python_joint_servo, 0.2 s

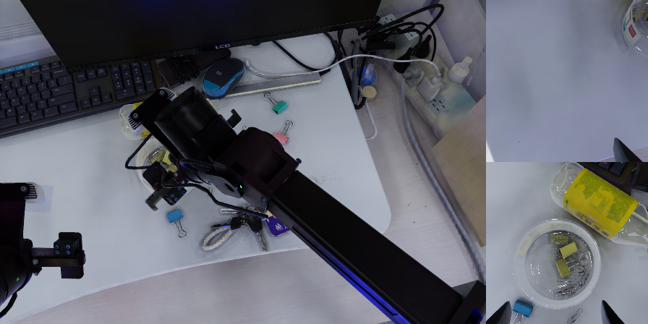R joints 36 126 128 -54 1 0, 455 27 132, 48 35 -80, 59 -81 0, 61. L joints -12 83 76 -48 0 0, 370 233 134, 55 -12 -83, -20 -98 1, 87. Camera 167 -16 764, 38 -7 -92, -20 -98 -1
right.servo_j([0.635, 2.201, 2.240, -0.951, 0.019, -0.003])
right.gripper.move(0.061)
left.servo_j([-0.217, 1.447, 1.328, -0.840, 0.000, 0.004])
left.gripper.move(0.087)

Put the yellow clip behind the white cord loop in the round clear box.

right.servo_j([0.636, 2.204, 2.251, -0.956, 0.009, 0.005])
right.gripper.move(0.062)
left.gripper.move(0.088)
